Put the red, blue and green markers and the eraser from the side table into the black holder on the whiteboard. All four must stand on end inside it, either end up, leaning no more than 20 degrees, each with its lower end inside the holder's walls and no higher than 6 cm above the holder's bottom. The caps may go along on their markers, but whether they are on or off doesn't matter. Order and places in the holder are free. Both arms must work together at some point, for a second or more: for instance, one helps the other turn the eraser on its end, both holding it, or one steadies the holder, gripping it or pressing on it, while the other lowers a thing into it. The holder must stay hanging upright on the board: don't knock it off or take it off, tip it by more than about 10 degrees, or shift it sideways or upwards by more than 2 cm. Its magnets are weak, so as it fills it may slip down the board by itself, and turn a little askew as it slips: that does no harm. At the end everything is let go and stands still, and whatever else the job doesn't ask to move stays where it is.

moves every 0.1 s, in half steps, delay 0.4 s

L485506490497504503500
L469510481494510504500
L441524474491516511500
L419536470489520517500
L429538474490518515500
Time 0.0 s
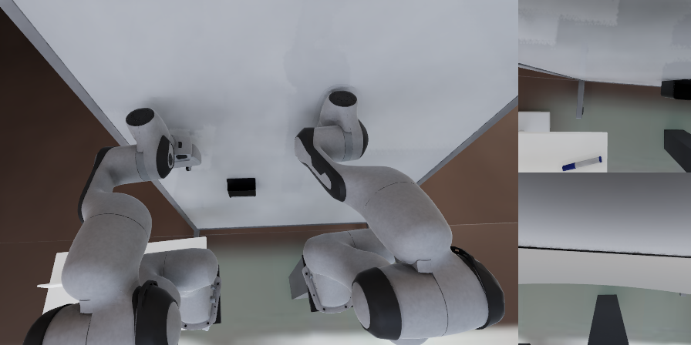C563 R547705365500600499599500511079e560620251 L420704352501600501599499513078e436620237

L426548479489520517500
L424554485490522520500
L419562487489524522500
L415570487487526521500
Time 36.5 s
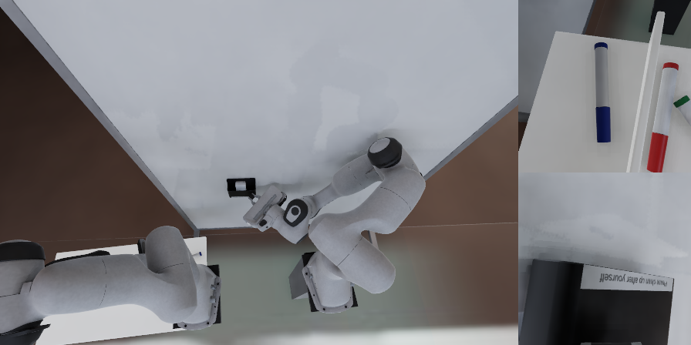C563 R481780362427508568434514426000e603696350 L391791286520596520537511408043e369647249

R506496513 L495560442503480486500
R506496513 L496564440503480486500
R506496513 L500568435503478486500
R506496513 L499572426502474486500
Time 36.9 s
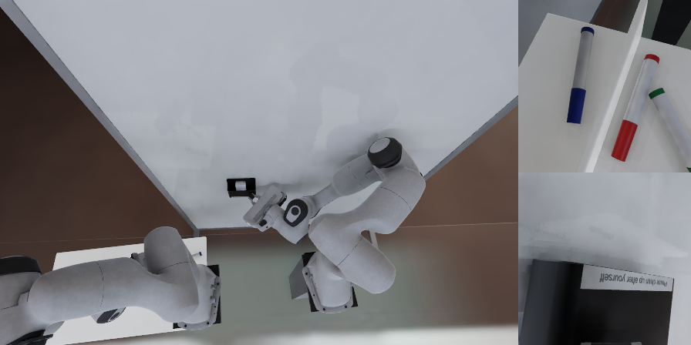C563 R481780362427508568434514426000e603696350 L389794276523595522550508414043e369651242

R506496513 L500566442503480488500
R506496513 L501566444503482488500
R506496513 L502564451504484489500
R506496513 L502562453504484491500
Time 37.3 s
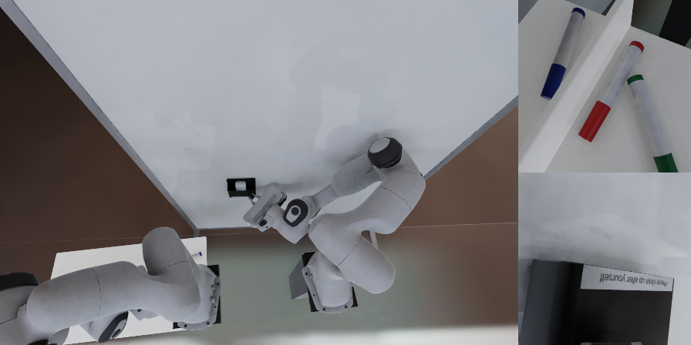C563 R481780362427508568434514426000e603696350 L388798265525594525561505421043e368656236

R506496513 L502560458504486491500
R506496513 L505554467503490493500
R506496513 L504552474502492494500
R506496513 L502548479502494494500
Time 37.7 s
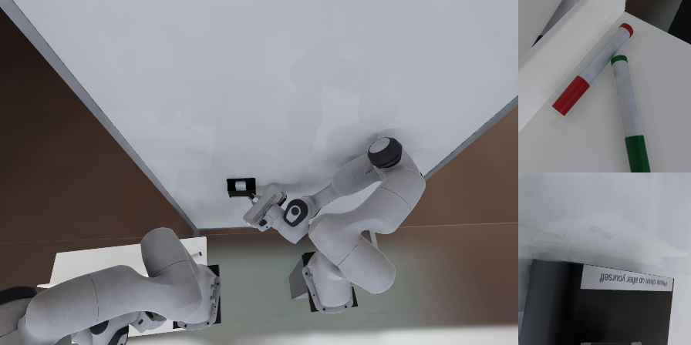C563 R481780362427508568434514426000e603696350 L388803257526592528569503428043e368662230

R506496513 L501546481502494494500
R506496513 L501544481501494496500
R506496513 L504546480501494496500
R506496513 L504544480501494496500
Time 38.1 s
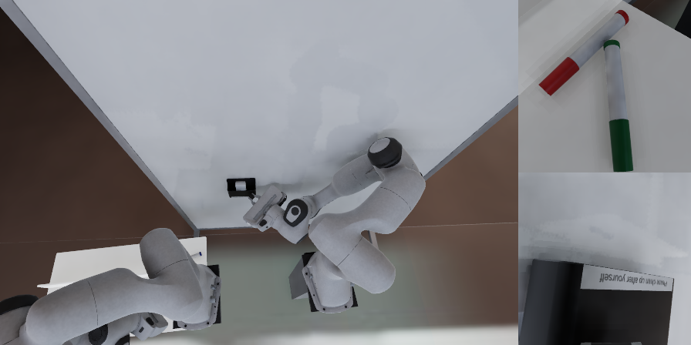C563 R481780362427508568434514426000e603696350 L388805252526592531574501432043e369665227

R506496513 L505544483502496494500e486548492
R506496513 L505540487
R506496513 L505540493
R506496513 L505538498
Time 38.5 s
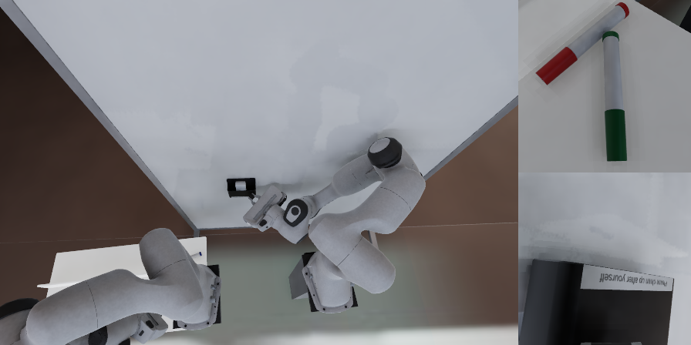C563 R481780362427508568434514426000e603696350 L388806250526591532576501435043e369667226

R506496513 L504536500
R506496513 L503536499
R506496513 L503536499
R506496513 L505532498
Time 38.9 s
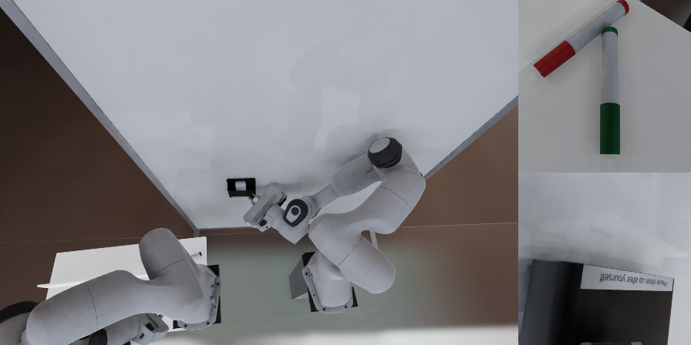C563 R481780362427508568434514426000e603696350 L388807248526591533578500437043e369669225

R506496513 L508526501
R506496513 L507516503
R506496513 L503506503
R506496513
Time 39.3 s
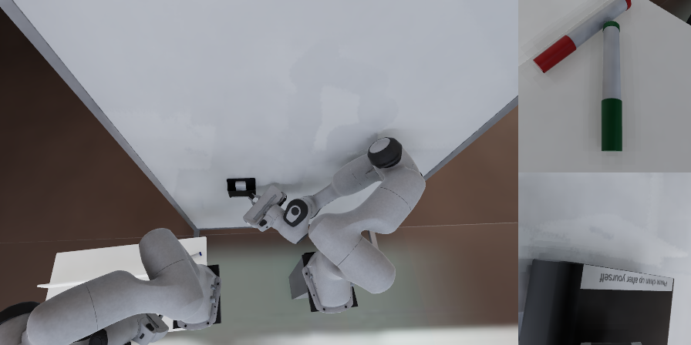C563 R481780362427508568434514426000e603696350 L388810248526591533578501437043e368671225

R506496513 L496492499
R506496513 L496490499
R506496513 L497492497
R506496513 L499492497
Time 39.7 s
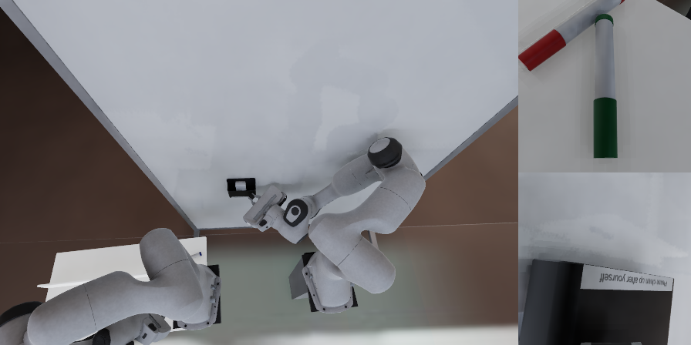C563 R481780362427508568434514426000e603696350 L389813248528590533576500435043e367674225

R506496513 L497492497
R506496513 L498492499
R506496513 L498492499
R506496513 L502494501
R506496513 L503496503
R506496513 L505496504
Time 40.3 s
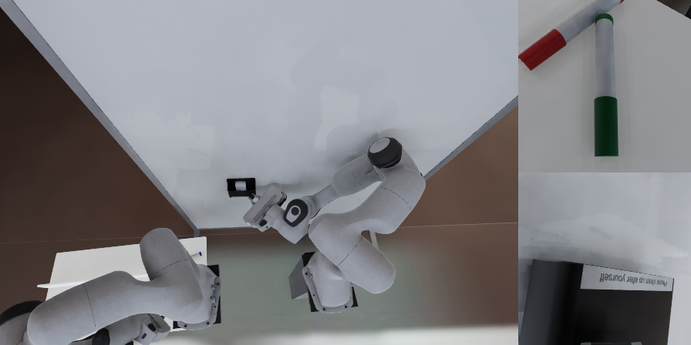C563 R481780362427508568434514426000e603696350 L389812248528590533576500435043e366674225

R506496513 L507498505
R506496513 L504498501
R506496513
R506496513
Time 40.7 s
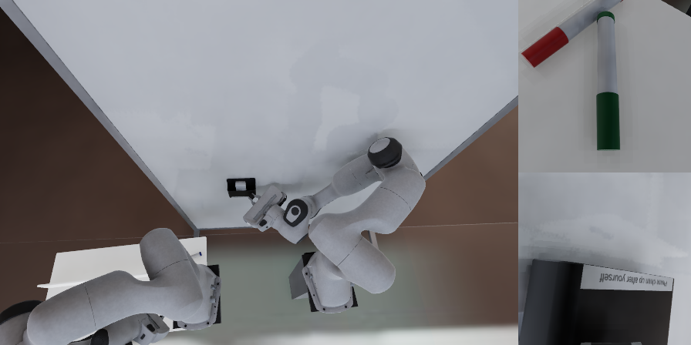C563 R481780362427508568434514426000e603696350 L388812248528590533576500435043e367673225

R506496513
R506496513
R506496513
R506496513
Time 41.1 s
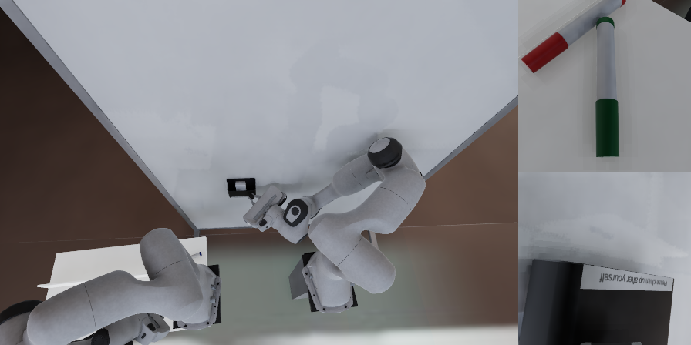C563 R481780362427508568434514426000e603696350 L388811248528590533576500435043e367673225

R506496513 L513510512
R506496513 L523518524
R506496513 L530526533
R506496513 L528530537
R506496513 L523532535
R506496513 L516530526
R506496513 L511530522
R506496513 L508532518
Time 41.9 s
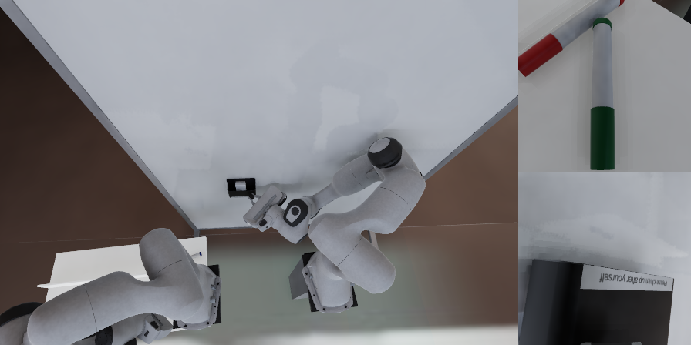C563 R481780362427508568434514426000e603696350 L392813251528591531577498436043e368673224

R506496513 L508532518
R506496513 L506534517
R506496513 L506534517
R506496513 L504534517
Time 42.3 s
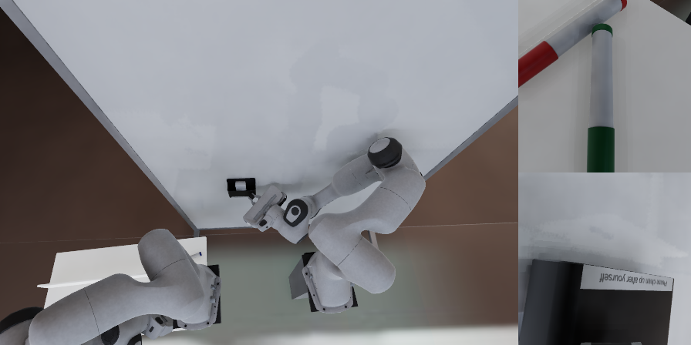C563 R481780362427508567434514426000e603696350 L394815253528591531577498437043e369675222

R506496513 L502532516
R506496513 L499530513
R506496513 L496528509
R506496513 L494526509
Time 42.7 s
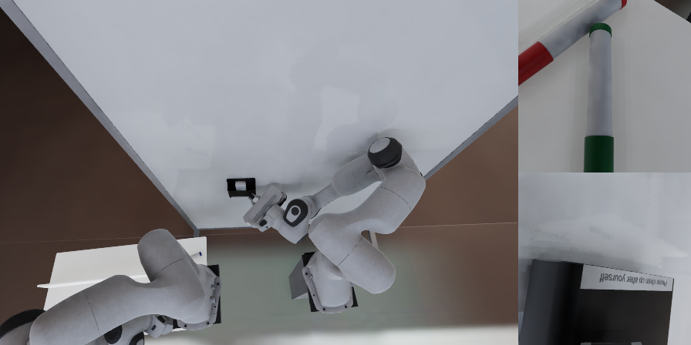C563 R481780362427508567434514426000e603696350 L395817254528591531577498436043e369677221

R506496513 L493526508
R506496513 L493526508
R506496513 L493526508
R506496513 L495524507
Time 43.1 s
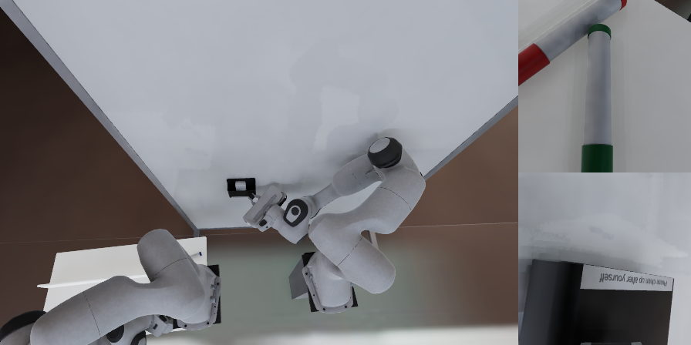C563 R481780362427508567434514426000e603696350 L396818254528591531577498436043e369678220

R506496513 L500518506
R506496513 L500510504
R506496513
R506496513 L498494499
R506496513 L498494499
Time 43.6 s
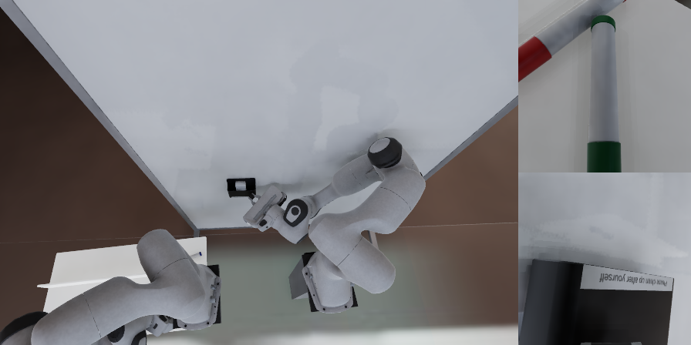C563 R481780362427508567434514426000e603696350 L395821255528591532576499436043e369680219

R506496513 L498494499
R506496513 L498494499
R506496513 L498494499
R506496513 L498494499
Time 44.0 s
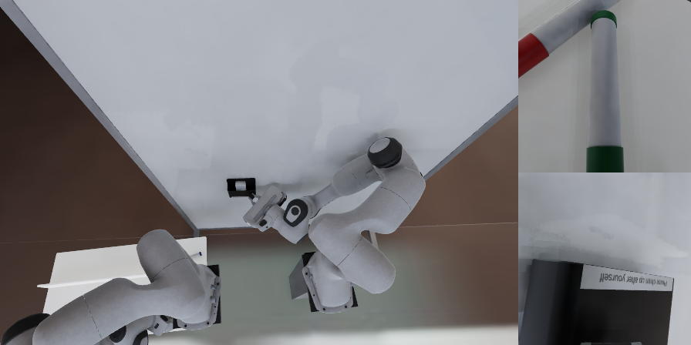C563 R481780362427508567434514426000e603696350 L395821256528590533577500436043e369682219

R506496513 L499494497
R506496513 L499494497
R506496513 L497494497
R506496513 L497494497
R506496513 L499496497
R506496513 L501496498
R506496513
R506496513 L504498501
R506496513 L504498501
R506496513 L504498501
R506496513 L504498501
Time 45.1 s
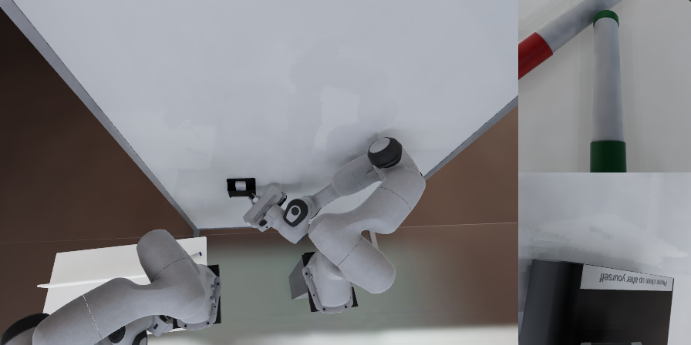C563 R481780362427508567434514426000e603696350 L395821255527590533577500436043e369681219

R506496513 L504498501
R506496513 L504498501
R506496513
R506496513
R506496513
R506496513
R506496513
R506496513 L501500498497500501477
R506496513 L501500498497500501477
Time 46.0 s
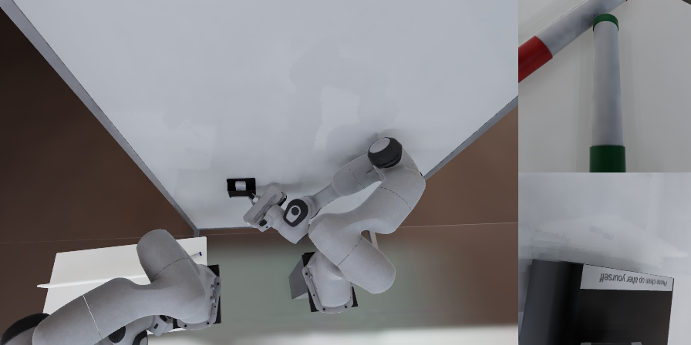C563 R481780362427508567434514426000e603696350 L395821256527590533577500436043e369681219

R506496513 L501500498497500501489
R506496513
R506496513
R506496513
R506496513
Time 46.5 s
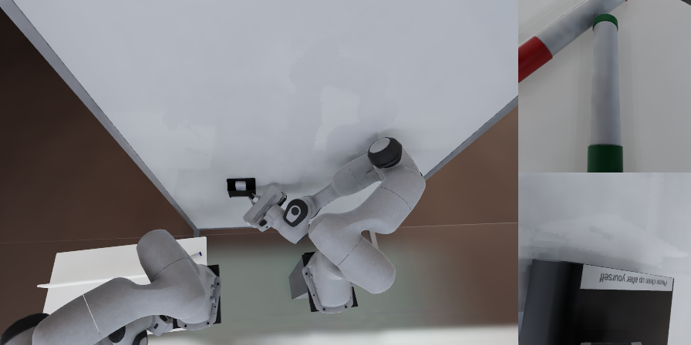C563 R481780362427508567434514426000e603696350 L395821255527590533577500436018e369681219

R506496513
R506496513
R506496513
R506496513
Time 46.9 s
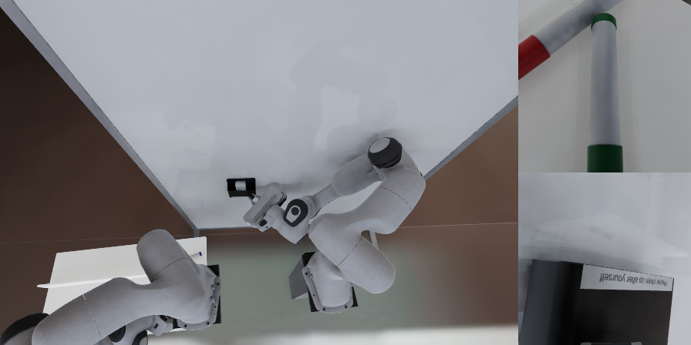C563 R481780362427508567434514426000e603696350 L395821255527591532576500436019e369681219

R506496513
R506496513
R506496513
R506496513
R506496513
R506496513
R506494513 L500500500502498501481
R506494513 L500500500500498500481
R506494513 L501500498500498500482
R506496513 L503500499501500498482
R506496513 L502500501501500498482
R506494513 L502488501
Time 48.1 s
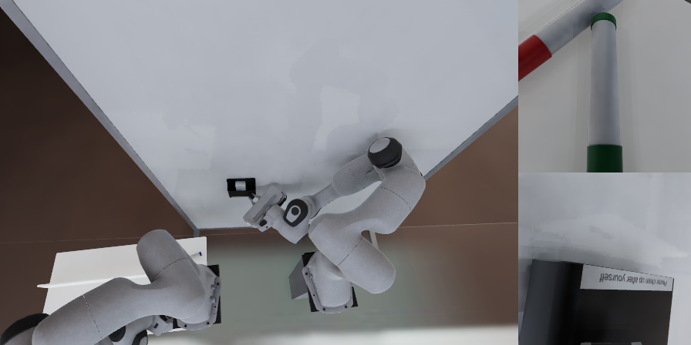C563 R481780362427508567434514426000e603696350 L395821255527591532577500436018e370681219

R506494513 L500474500
R506494513 L495452507504510501490
R506496513 L491432511505520504490
R506494513 L487412532509534510490
R506494513 L484400550512544513490
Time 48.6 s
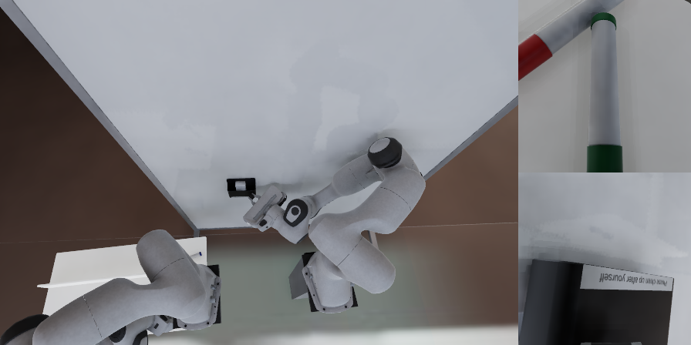C563 R481780362427508567434514426000e603696350 L395820255527591532577500436018e370679219

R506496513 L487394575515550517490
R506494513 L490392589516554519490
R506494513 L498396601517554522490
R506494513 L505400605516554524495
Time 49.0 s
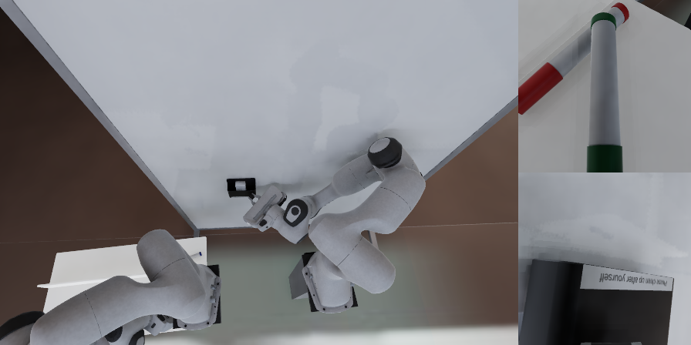C563 R481780362427508567434514426000e603696350 L394811259527590534570506429018e370672222

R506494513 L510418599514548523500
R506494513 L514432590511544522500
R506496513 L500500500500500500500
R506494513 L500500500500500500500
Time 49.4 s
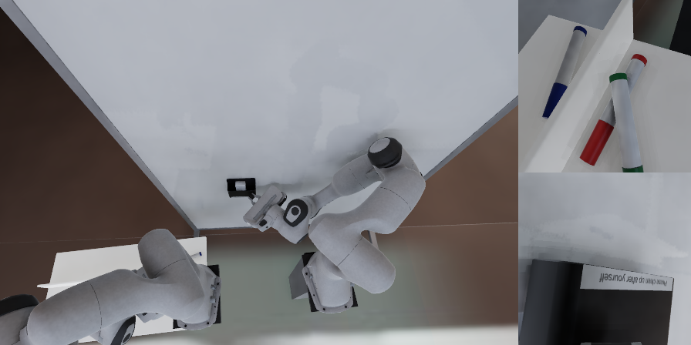C563 R481780362427508567434514426000e603696350 L392796274526589537550520416000e371659229

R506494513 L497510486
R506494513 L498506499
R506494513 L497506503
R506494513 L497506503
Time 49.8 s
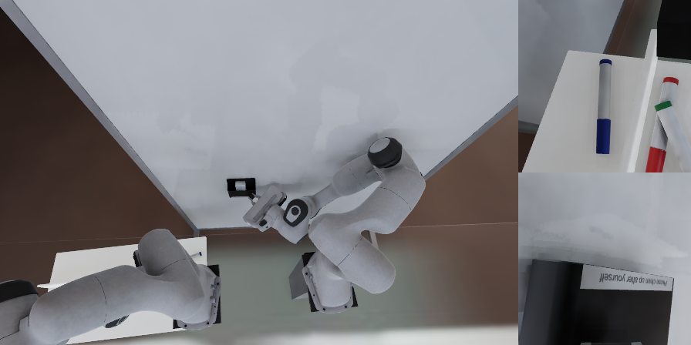C563 R481780362427508567434514426000e603696350 L393790282524590536540525412000e373652233

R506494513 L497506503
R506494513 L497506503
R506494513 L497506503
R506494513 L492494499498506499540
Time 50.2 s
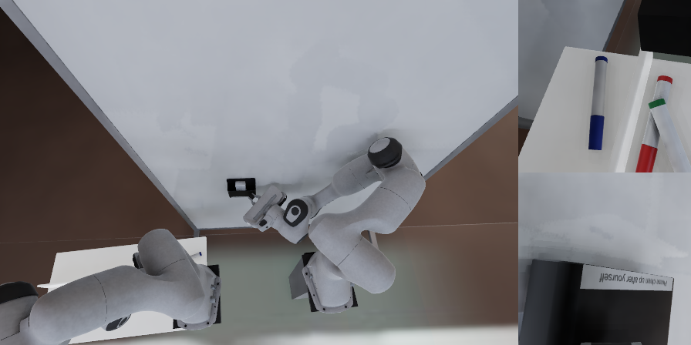C563 R481780362427508567434514426000e603696350 L393790282524590536541525412000e373652232

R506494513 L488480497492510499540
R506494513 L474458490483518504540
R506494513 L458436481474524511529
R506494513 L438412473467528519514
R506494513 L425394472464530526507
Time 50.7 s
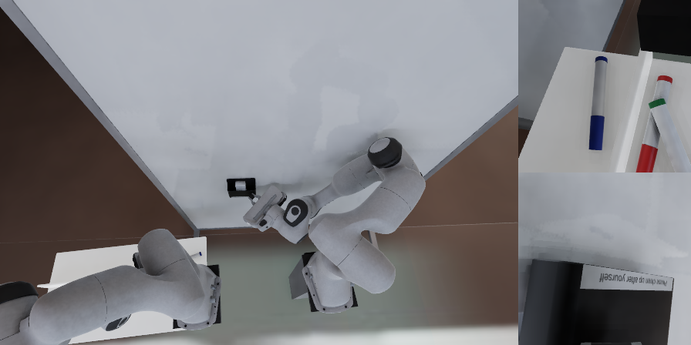C563 R481780362427508567434514426000e603696350 L393790282525590536539525411030e372651236

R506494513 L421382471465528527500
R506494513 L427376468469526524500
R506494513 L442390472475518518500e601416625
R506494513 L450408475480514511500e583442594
